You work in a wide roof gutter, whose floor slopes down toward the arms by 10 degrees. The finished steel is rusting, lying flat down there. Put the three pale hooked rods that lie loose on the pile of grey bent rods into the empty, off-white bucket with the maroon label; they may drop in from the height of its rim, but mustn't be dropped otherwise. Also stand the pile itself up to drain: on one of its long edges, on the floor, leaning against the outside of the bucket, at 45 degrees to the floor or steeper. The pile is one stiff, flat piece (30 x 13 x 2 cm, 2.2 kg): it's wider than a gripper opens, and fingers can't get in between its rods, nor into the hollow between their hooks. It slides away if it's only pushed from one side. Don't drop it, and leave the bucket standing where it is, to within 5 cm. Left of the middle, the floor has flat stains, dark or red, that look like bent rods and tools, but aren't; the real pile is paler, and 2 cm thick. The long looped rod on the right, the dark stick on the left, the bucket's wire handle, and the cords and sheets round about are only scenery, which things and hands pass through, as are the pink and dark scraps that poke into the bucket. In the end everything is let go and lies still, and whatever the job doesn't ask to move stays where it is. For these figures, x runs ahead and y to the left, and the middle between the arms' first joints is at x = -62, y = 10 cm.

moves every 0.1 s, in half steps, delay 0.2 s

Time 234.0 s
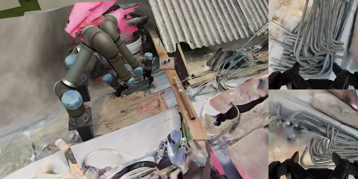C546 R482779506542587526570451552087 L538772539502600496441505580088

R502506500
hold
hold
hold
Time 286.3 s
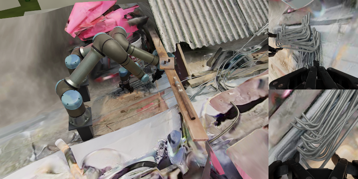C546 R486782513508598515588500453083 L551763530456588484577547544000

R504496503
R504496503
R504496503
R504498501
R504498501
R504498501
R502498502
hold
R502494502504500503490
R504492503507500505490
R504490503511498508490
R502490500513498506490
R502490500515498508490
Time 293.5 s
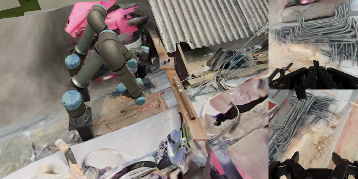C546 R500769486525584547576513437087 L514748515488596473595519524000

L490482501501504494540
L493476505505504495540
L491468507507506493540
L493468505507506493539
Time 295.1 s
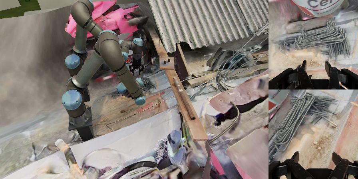C546 R500769487525584547576513437087 L509729519499599488599503514053

L497474508506504497500
L495468509509504495500
L494468511509504495500
L494468511507504495500
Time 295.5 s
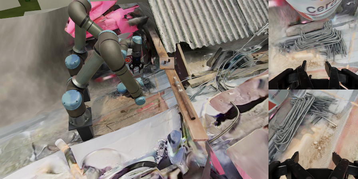C546 R500769487525584547576513437087 L508724520501600491599500511053

L496466512507506495500
L497468510507506495500
L497476506506504497500
L495478505506502497500
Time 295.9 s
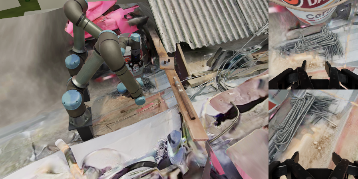C546 R500769487525584547576513437087 L508718522504600496600496508053

L495474507507502495500
L494468511507504495500
L494468511507504495500
L494468511507504495500
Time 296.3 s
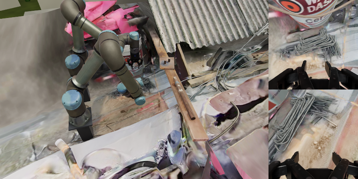C546 R500769487525584547576513437087 L507713524507600501600493506053

L495466509507504493500
L494468511507506495500
L495478507506504497500
L495478507506502497500
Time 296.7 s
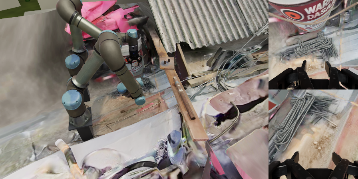C546 R500769487525584547576513437087 L506708526510599504599490503053

L495474507507502495500
L492468511507504495500
L492468511507504495500
L492468511507504495500
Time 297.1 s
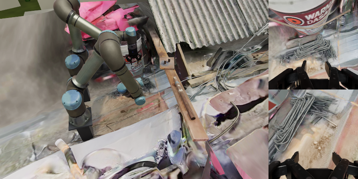C546 R500769487525584547576513437087 L505704528512599509599488501053

L492468511507504495500
L490468511507504495500
L493478507506502497500
L493478507506502497500
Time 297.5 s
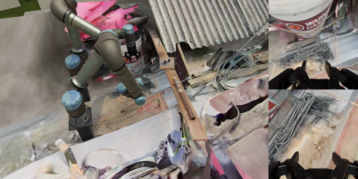C546 R500769487525584547576513437087 L504698530515598512599485498053

L493476509506504497500
L490468513507504495500
L490470513507504495500
L490470511507502495500
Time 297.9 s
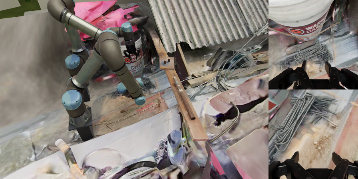C546 R500769487525584547576513437087 L502693532518597517598482495053

L490470511507504495500
L490470511507504495500
L493478509505504497500
L493478509506502497500
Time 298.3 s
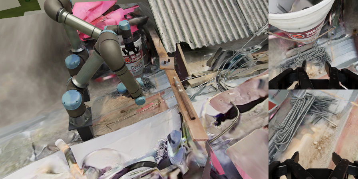C546 R500769487525584547576513437087 L501688534522595520598480492053

L490478511506502497500
L488470512507502495500
L488472512507502495500
L488470511507504495500
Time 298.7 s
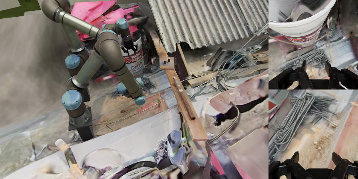C546 R500769487525584547576513437087 L499684535524594523597478490053

L488472511508504497500
L488472511506504497500
L491478509505502497500
L493480509505502497500
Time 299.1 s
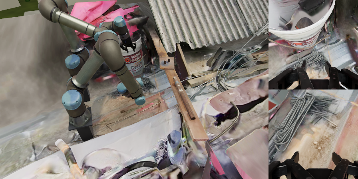C546 R500769487525584547576513437087 L497679538526592528596476487053

L493484509505500497500
L493482509505502497500
L491482507505502497500
L493484505
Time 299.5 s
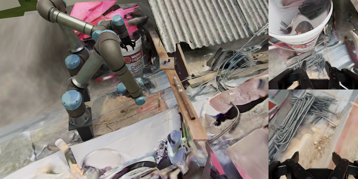C546 R500769487525584547576513437087 L496675539529591530596474486053

L493486505504500499500
L495488505
L495486505503500496500
L495488503
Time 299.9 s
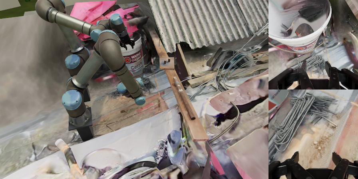C546 R500769487525584547576513437087 L495673540530590532595474484053

L495488505503502496500
L495492503
L497492504
L498494502502500498500
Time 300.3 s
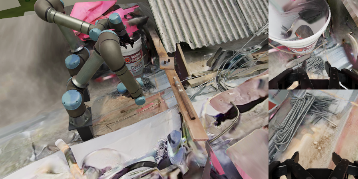C546 R500769487525584547576513437087 L494671541531589533595473483053

L497492504
L498492502
L496494501
L498492502502502498500
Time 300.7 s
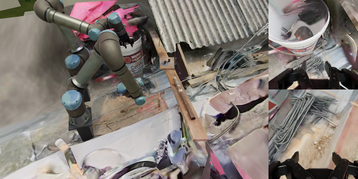C546 R500769487525584547576513437087 L493671542532589534595472483053

L498492502
L498494502
L498494502
L497494504
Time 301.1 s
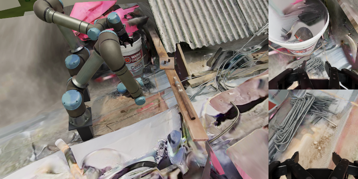C546 R500769487525584547576513437087 L493669542533588534594472482053

L497494504
L498492502502500498500
L498492502
L500494502
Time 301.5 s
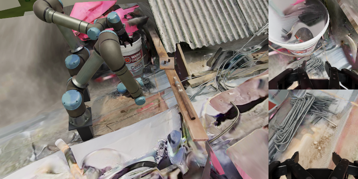C546 R500769487525584547576513437087 L492669542533588535594472482053

hold
hold
hold
hold
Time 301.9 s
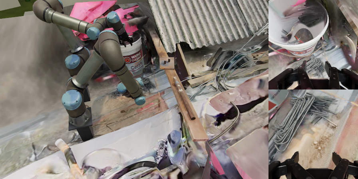C546 R500769487525584547576513437087 L492668543533587535594472481053

L500498502
L498496514506500499500
L498490530512498500500
L495484550522498501500
L493478564528496502500
L491468578534496503500
L488460587538496503500
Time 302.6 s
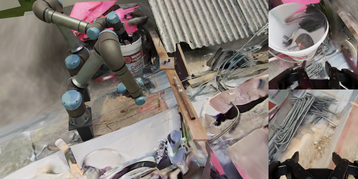C546 R500769487525584547576513437087 L492665550532583546594474479053

L484448597544496504500
L482436598550496505500
L478424602554494505500
L476412598557494508500
